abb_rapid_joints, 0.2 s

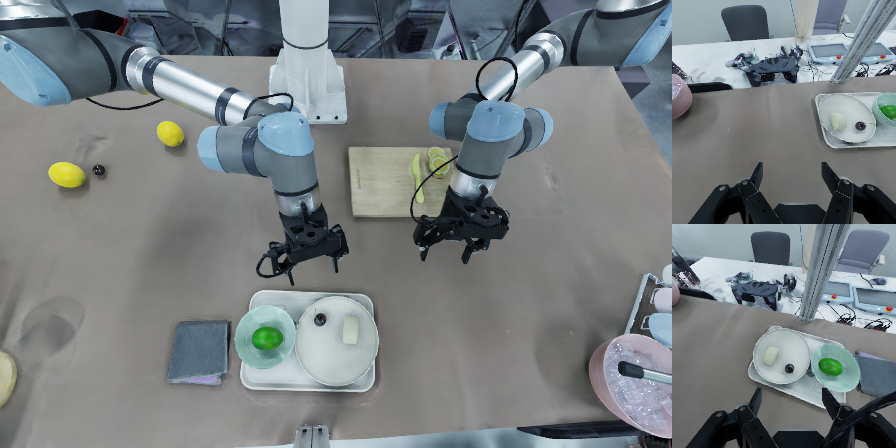R joints 39 -32 70 -70 93 51, 689 4 180, 49 12 -86, 25 -97 0, 88. L joints -49 -119 -93 -113 -100 -52, 664 281 177, 49 -6 -87, -12 -99 0, 87. Camera 857 2 808, -41 8 -91, 6 100 6
T_ROB_R: MoveAbsJ [39.5,-32.0,69.7,-70.0,93.2,50.7], vmax, fine, tool0;
T_ROB_R: g_MoveTo 87.8;
T_ROB_L: MoveAbsJ [-49.4,-119.1,-93.1,-113.3,-99.9,-52.1], vmax, fine, tool0;
T_ROB_L: g_MoveTo 86.9;

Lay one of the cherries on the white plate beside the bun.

T_ROB_R: MoveAbsJ [39.6,-32.1,69.7,-70.0,93.2,50.7], vmax, fine, tool0;
T_ROB_R: g_MoveTo 87.5;
T_ROB_L: g_MoveTo 87.5;
